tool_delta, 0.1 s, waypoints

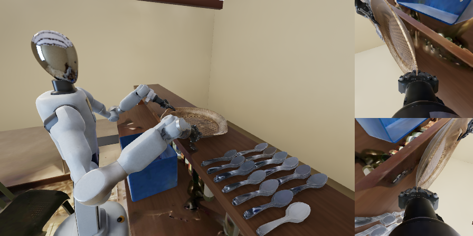R 142 440 792, 57 50 66, -7 -77 64, 5. L -24 428 1205, 85 51 -10, -39 75 53, 6. Camera 811, 0 38 92, 100 0 0

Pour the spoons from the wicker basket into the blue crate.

R501498501500501499495 L501506504498500502494
